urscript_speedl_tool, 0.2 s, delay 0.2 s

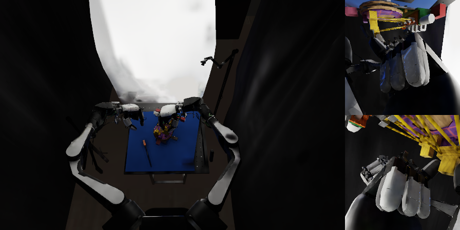R -35 1062 564, -32 39 -86, 94 -2 -35, 18, tips 47 96 65, 49 51 70, 27 75 4, 40 74 -11, 54 71 -26. L -192 1050 578, 62 29 -73, 76 0 65, 30, tips 29 -103 72, 28 -49 74, 13 -73 13, 26 -76 -3, 41 -77 -14. Camera 1206, 0 85 53, 100 0 0

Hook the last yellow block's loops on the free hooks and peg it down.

speedl(in_tool([0.002, 0.009, -0.008, 0.00, 0.02, -0.05]), a=5) # right
rq_move(255) # right
set_thumb([0.000, 0.000, 0.000]) # right
set_index([0.000, 0.000, 0.000]) # right
set_middle([0.000, 0.000, 0.000]) # right
set_ring([0.000, 0.000, 0.000]) # right
set_little([0.000, 0.000, 0.000]) # right
speedl(in_tool([0.000, 0.000, 0.000, 0.00, 0.00, 0.00]), a=5) # left
rq_move(161) # left
set_thumb([0.000, 0.000, 0.000]) # left
set_index([0.000, 0.000, 0.000]) # left
set_middle([0.000, 0.000, 0.000]) # left
set_ring([0.000, 0.000, 0.000]) # left
set_little([0.000, 0.000, 0.000]) # left
